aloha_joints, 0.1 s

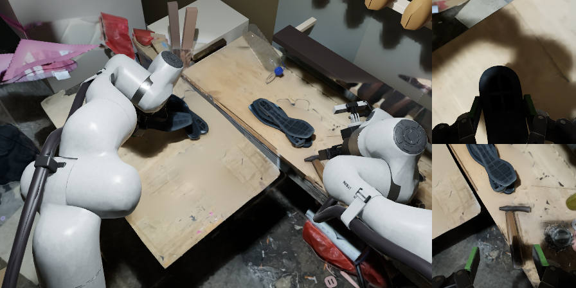R joints 14 -15 -8 -144 7 153 -18, 533 -240 277, 39 13 -91, 34 -94 1, 72. L joints 7 36 -10 -92 37 112 -124, 651 395 118, -14 47 -87, 97 25 -1, 56. Camera -4 43 1206, 49 5 -87, 10 -99 0
[0.119, 0.632, -0.181, -1.603, 0.649, 1.959, -2.159, 0.65, 0.246, -0.261, -0.142, -2.513, 0.124, 2.667, -0.306, 0.84]

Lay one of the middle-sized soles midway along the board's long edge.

[0.122, 0.563, -0.154, -1.711, 0.629, 1.956, -2.297, 0.20, 0.297, -0.105, -0.168, -2.385, 0.222, 2.687, -0.422, 0.84]
